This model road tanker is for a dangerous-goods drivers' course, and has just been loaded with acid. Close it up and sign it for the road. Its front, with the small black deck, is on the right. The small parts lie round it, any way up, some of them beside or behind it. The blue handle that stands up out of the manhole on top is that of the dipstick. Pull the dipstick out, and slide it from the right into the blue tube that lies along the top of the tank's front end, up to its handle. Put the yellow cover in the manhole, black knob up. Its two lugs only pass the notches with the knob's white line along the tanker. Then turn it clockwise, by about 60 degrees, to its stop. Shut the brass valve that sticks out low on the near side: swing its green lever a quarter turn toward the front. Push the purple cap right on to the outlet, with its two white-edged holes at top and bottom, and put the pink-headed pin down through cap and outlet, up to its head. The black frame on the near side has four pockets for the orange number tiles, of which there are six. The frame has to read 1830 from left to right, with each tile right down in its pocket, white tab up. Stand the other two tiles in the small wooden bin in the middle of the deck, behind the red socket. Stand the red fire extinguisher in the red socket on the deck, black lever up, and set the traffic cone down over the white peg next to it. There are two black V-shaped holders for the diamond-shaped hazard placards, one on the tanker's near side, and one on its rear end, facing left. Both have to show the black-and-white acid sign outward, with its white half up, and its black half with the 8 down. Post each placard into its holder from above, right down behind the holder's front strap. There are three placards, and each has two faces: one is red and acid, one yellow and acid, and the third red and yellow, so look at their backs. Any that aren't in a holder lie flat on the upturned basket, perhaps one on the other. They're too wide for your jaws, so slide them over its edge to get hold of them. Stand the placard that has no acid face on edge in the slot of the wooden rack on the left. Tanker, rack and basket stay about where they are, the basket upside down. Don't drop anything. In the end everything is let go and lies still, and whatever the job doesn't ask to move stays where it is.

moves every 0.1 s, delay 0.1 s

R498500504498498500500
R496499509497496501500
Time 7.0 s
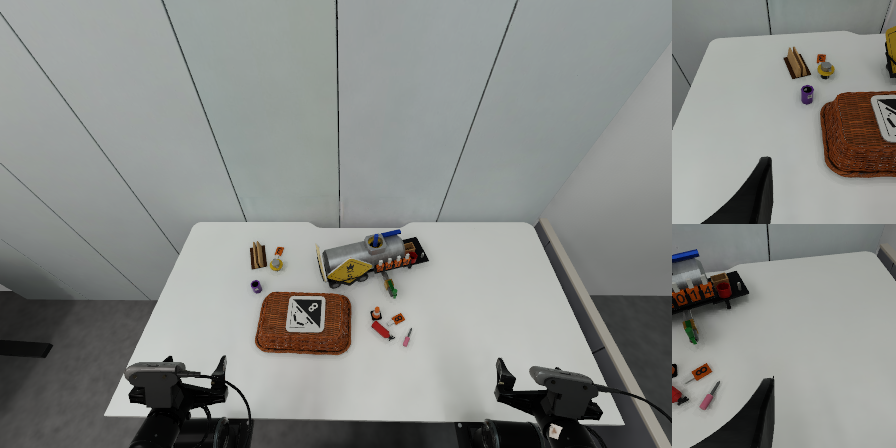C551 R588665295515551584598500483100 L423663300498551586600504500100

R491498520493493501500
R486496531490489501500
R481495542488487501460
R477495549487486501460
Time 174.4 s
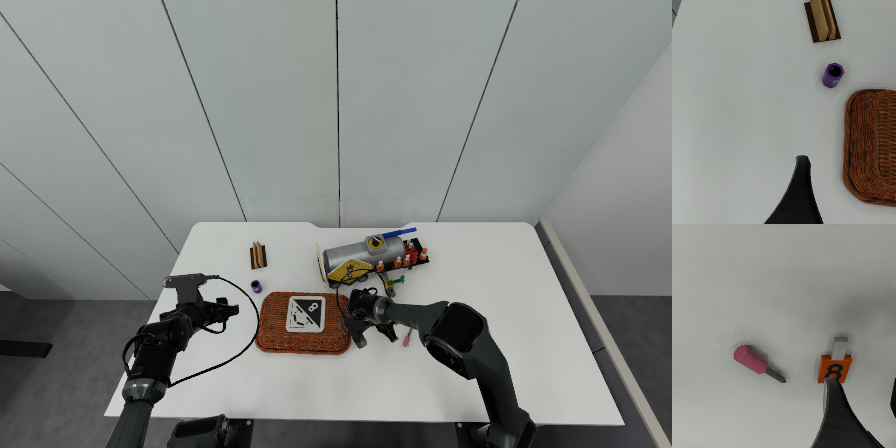C551 R531726344539590518455502589032 L417678335494579561599499510060

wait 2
R502506501
R504511503
R507519504
R509524505
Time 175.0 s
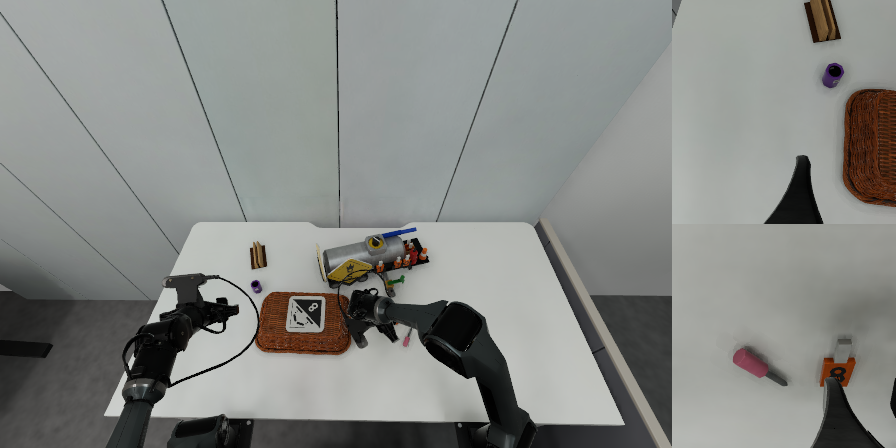C551 R531727344539590518455502589032 L417678335494579561599499510060

R509525505
R508523506
R506517505
R505513504
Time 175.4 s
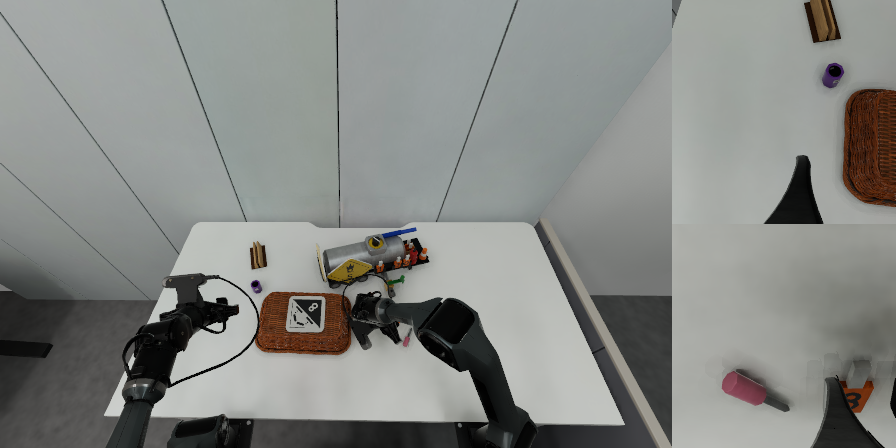C551 R535736346539590517455502589032 L417678335494579561599499510060

R502507502
R501504501
hold
hold
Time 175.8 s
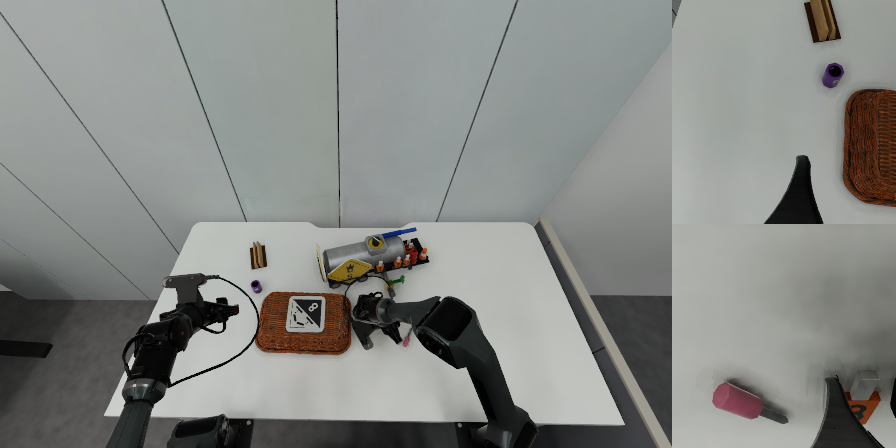C551 R536738347539590518455502589032 L417678335494579561599499510060

hold
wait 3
R500501499500500501468
R500501499500500501468
R499501500500500501483
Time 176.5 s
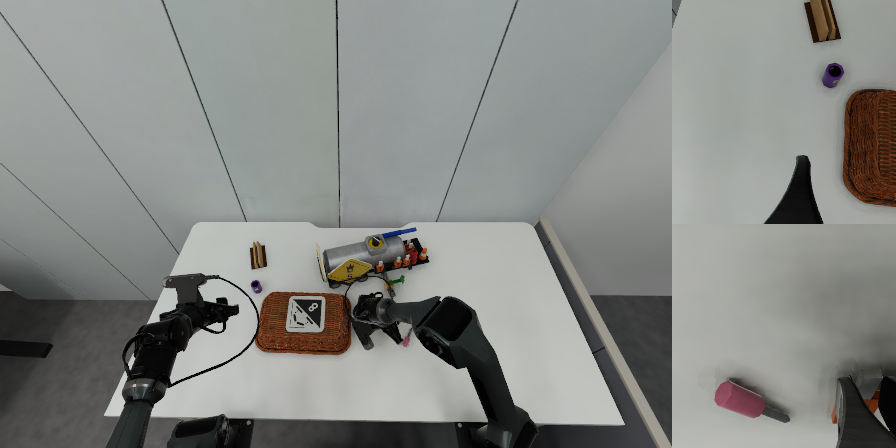C551 R537738346540590517455502589013 L417678335494579561599499510060

R498501501500500501492
R498500501500500501492
R499500501500500501492
hold
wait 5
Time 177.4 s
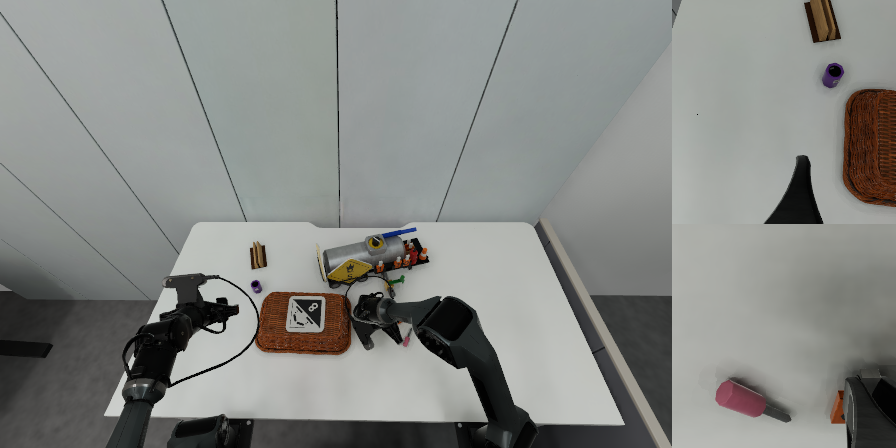C551 R537738346539590517455502589009 L417678335494579561599499510060

hold
R499494500
R499487500
R500471501501501502492
R500455501501503503492
R501447507504510512492
